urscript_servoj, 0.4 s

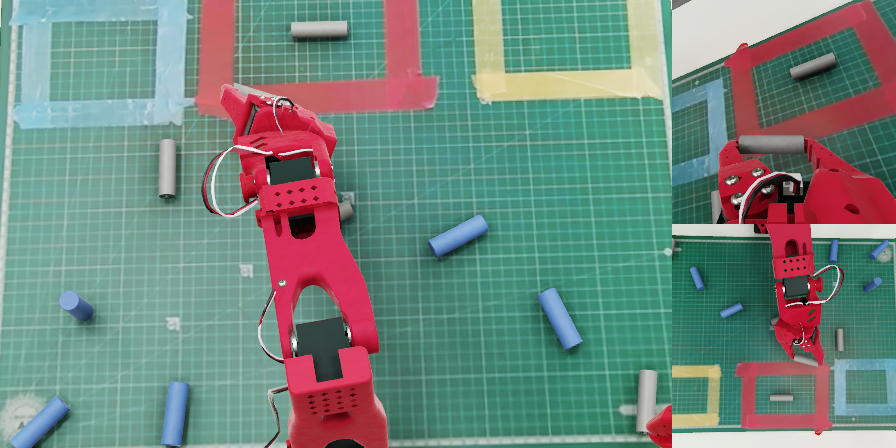R joints -10 19 6 24 65, 315 63 56, 64 12 -76, -20 -93 -31, 49. Camera -10 1 871, 26 1 -96, 0 -100 -1
servoj([-0.1754, 0.3374, 0.1068, 0.4154, 1.1303])
rq_move(146)

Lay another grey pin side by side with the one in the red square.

servoj([-0.0723, 0.5731, -0.0440, 0.1533, 1.4145])
rq_move(169)
